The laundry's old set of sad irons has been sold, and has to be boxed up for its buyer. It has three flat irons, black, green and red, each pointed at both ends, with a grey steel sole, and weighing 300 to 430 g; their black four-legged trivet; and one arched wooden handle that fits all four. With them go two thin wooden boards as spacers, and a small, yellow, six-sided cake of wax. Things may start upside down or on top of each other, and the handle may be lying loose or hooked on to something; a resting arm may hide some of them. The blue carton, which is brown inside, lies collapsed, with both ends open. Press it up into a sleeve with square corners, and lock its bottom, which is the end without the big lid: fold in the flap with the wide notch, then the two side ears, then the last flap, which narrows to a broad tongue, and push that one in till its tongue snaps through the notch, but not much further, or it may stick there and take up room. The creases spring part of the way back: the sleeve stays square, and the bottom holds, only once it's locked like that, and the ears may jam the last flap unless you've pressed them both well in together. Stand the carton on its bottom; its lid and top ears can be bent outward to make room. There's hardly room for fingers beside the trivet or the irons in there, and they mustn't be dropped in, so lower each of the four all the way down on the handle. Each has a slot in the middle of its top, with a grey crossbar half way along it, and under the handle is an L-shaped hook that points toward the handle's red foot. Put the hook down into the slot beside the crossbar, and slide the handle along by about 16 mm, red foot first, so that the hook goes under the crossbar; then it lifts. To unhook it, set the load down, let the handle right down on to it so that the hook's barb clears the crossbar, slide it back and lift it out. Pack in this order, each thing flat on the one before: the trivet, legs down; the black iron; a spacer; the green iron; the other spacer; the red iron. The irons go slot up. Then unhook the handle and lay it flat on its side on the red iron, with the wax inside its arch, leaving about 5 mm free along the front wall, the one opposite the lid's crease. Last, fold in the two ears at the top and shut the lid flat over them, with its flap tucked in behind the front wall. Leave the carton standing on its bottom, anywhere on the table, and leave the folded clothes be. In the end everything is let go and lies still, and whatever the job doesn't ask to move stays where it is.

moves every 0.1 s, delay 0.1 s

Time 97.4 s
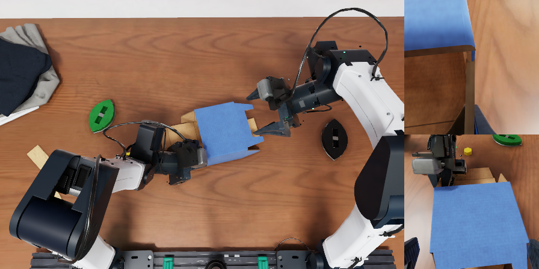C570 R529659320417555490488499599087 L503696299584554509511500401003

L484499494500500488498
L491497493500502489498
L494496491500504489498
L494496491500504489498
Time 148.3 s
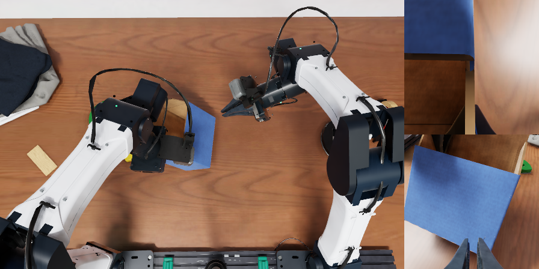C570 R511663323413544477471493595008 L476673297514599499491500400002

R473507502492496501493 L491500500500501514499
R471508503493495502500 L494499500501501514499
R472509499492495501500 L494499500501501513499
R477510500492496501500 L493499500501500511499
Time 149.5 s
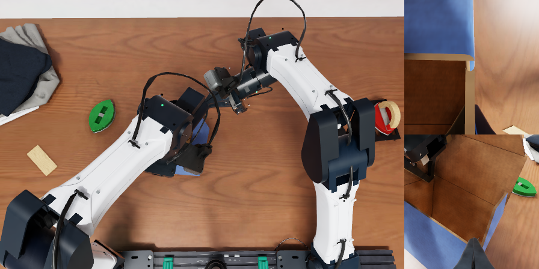C570 R498661325414539467463496593000 L475672295474597501484497401002

R497507498497500499500 L492502505508501525499
R499503500 L491504505507500519499
L490504504505499514499
L491503502503500511499
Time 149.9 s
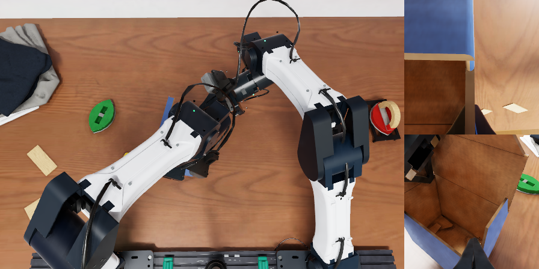C570 R498663324415539466462499593000 L475673295455589507483499401002

L492502501501500508499
L493501500500501507499
L493501500500501506499
L493501499500501506499
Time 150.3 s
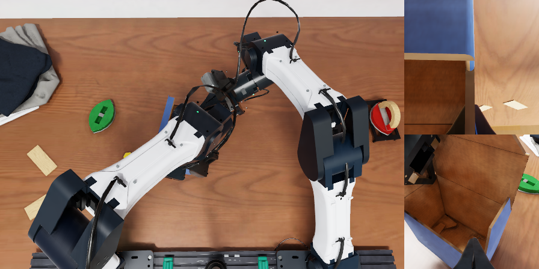C570 R498663324415539466463500593000 L475674296453588508484500401002

L493501499500501506499
L495501499499501505499
L497501499499501503499
L498501499
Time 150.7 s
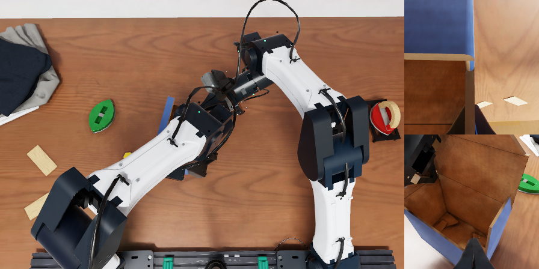C570 R498663324414539466463499593000 L474674296450586508484500401002

L498501499
L498501499
L498502499
R493508494500502500500 L498502499
R485515489500503500500 L498502499
R486511483496503498500 L498502499
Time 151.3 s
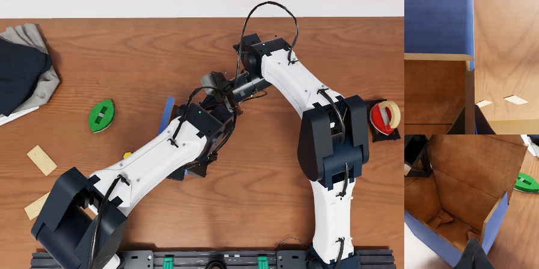C570 R496668325413538468464496593000 L473674296449586509483500401002

R489498485496503498500 L498502499
R496503490497503496500 L498502499
R501506495498502495500 L498501499
R502506495498501494500 L498502499500500501514
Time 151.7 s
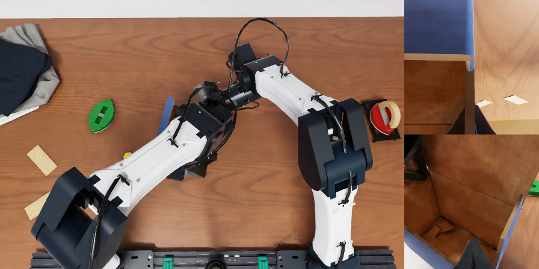C570 R492670322412535469466497594000 L473674296449586509483500401002

R502506496500501494500 L499502499500500501511
R502506497501500495500 L499501499500500500507
R502506497501500494500 L502498500
R502506497501500494500 L502498500
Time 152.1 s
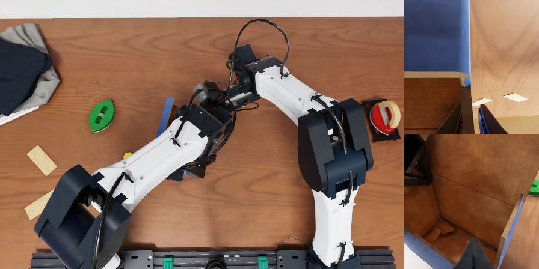C570 R492670322411534469467498594000 L472675296447584508483499402013

R502506497502500494500 L502498500
R502506497502500495500 L505499499499499491500
R502505498501500495500 L508501499497499483500
R502505499501500496500 L512501497496499477500
R502504500501500497500 L513500497495500474500
